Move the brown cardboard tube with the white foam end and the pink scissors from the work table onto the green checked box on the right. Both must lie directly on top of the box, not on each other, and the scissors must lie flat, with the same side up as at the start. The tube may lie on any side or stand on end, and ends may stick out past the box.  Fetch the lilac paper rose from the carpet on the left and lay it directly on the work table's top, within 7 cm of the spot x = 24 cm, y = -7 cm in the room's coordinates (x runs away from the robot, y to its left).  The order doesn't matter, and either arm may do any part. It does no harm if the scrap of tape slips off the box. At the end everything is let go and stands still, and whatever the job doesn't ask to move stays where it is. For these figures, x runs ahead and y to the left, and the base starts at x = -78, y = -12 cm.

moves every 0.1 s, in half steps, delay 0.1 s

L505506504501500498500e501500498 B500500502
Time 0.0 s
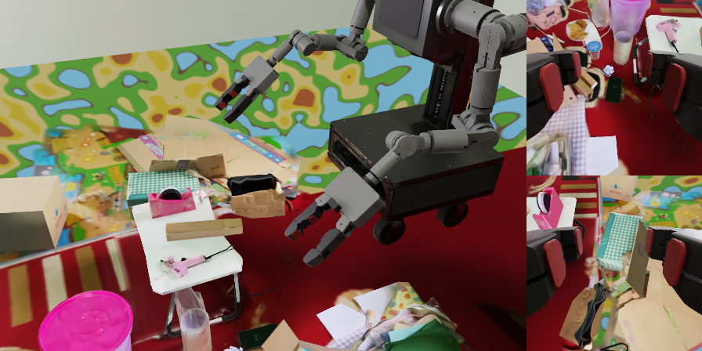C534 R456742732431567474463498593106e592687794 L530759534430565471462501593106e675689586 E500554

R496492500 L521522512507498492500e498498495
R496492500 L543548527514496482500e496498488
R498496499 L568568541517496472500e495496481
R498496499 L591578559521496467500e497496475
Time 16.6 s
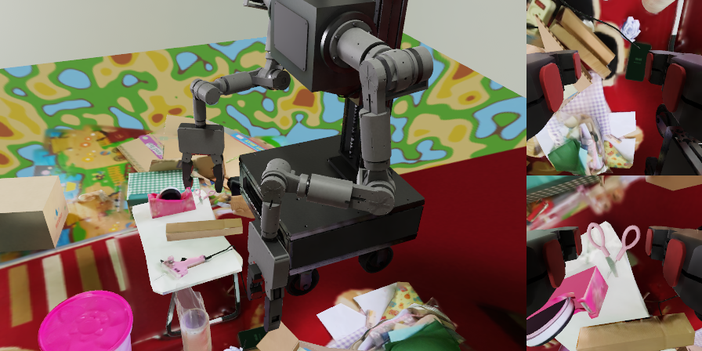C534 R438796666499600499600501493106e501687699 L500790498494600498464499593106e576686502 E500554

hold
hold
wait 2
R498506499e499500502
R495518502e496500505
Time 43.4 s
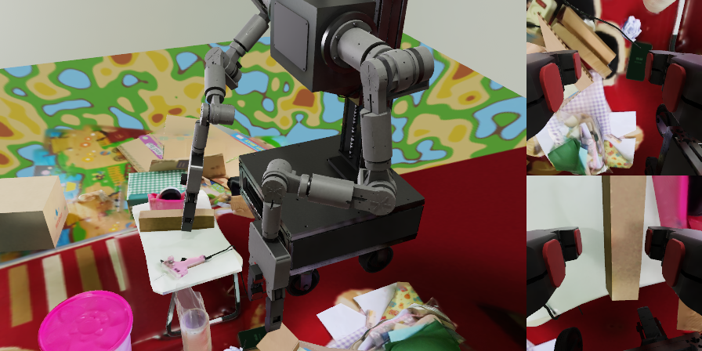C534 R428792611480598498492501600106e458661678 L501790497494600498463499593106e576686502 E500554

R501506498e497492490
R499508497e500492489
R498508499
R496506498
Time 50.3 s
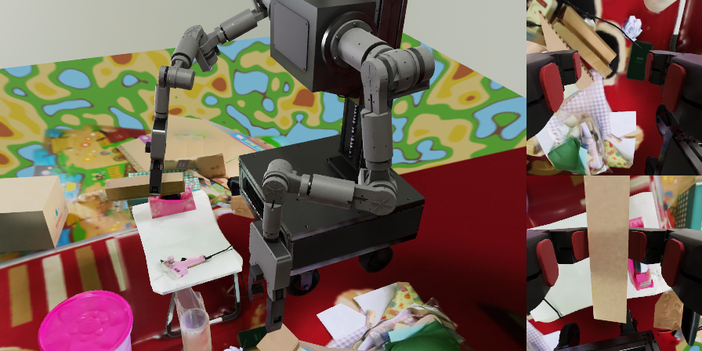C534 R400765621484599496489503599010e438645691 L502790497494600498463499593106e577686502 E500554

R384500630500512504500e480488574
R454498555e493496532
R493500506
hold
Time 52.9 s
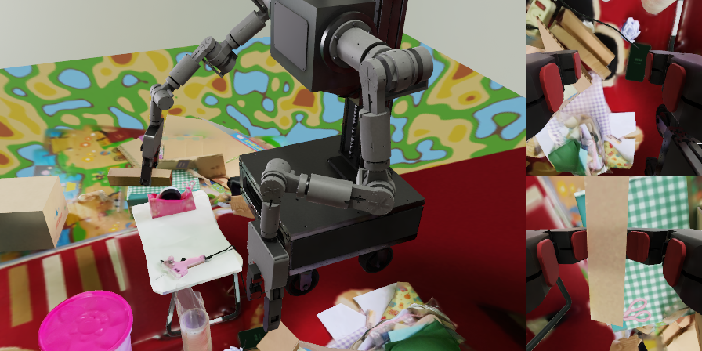C534 R370813702479598501506500600006e448663712 L500790497494600498464499593106e575686501 E500554

R501514496
R501512498
R500512500
R500512500
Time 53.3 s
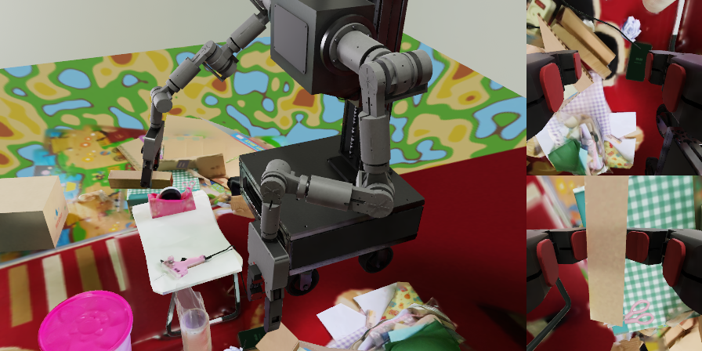C534 R370816702479598501506500600006e449666709 L501790497494600498464500593106e575688501 E500554

R500512500
R500510500 L500496500
R502510501
R500508500 L500496500
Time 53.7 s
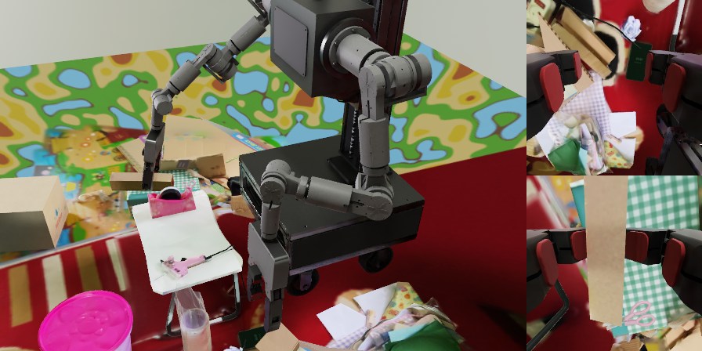C534 R371818702480598501506500600006e449668708 L501790497494600498464499593106e575690501 E500554

R501510498 L500496500
R501510498
R500508500
R498510499e490504509
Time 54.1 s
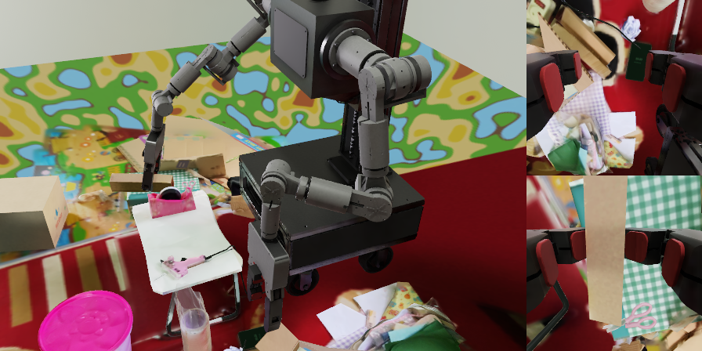C534 R371819702480598501506500600006e449670708 L501790498494600498464499593106e575691501 E500554

R500510500e493502508
R499508502
R498508499
R500508500
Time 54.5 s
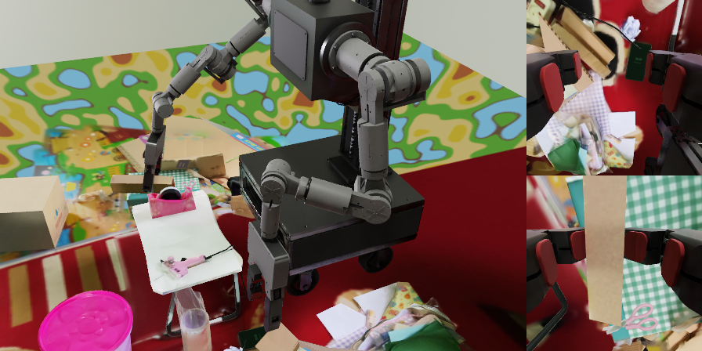C534 R372821702480598501506500600007e448670709 L501790498494600499464499593106e574693501 E500554

hold
hold
hold
hold
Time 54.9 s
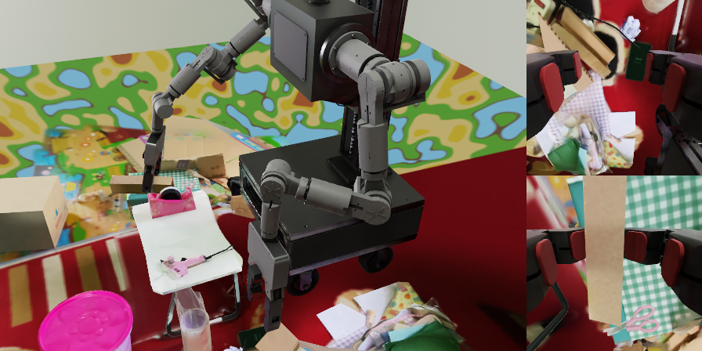C534 R371822702480598501506500600007e448671709 L501790498494600499464499593106e574694501 E500554

R500500500500500500540
R500500500500500500540
R500500500500500500540
R500500500500500500540
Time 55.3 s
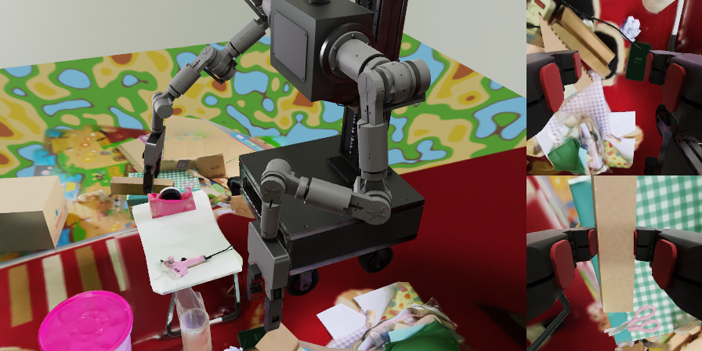C534 R371821701479598501507501600057e448671709 L501790498494600499464499593106e574694501 E500554

R500498500500500500540e493494517
R500498500500500500524e490492524
R500496504500500500509
R500494500
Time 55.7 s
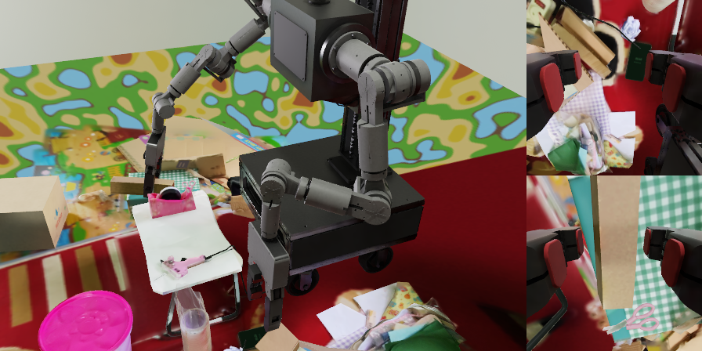C534 R372822702480598501506500600106e447670711 L501790498494600499464499593106e574694501 E500554

hold
hold
R504502501
R504502501
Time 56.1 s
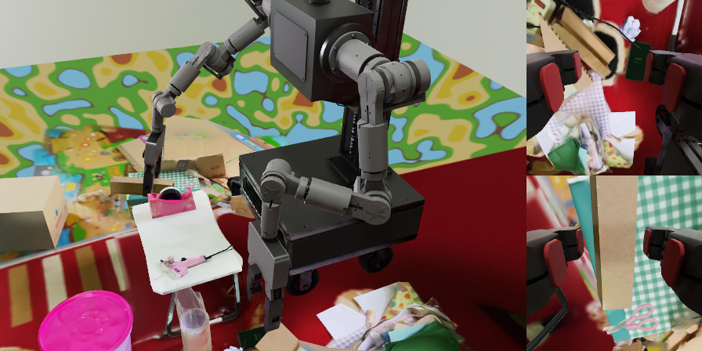C534 R371821702480598501506500600106e446669714 L501790498494600499464499593106e574694501 E500554

R504502500
hold
hold
hold
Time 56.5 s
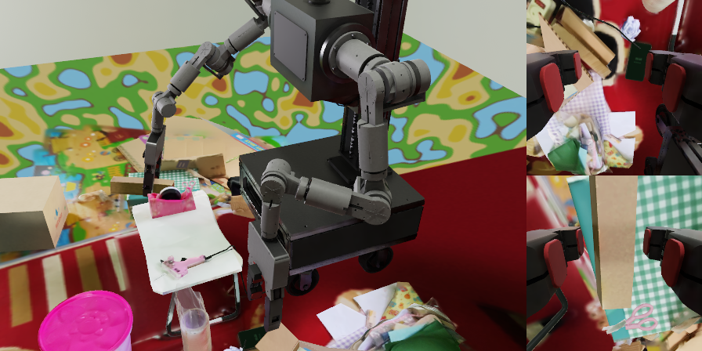C534 R372821702480598501506500600106e446668715 L501790498494600499464499593106e574694501 E500554

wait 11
R498486499501500498500e491490507
R494444498499502491500e469462524
R490394498498502484500e452430539
R492360503498500482500e448414548
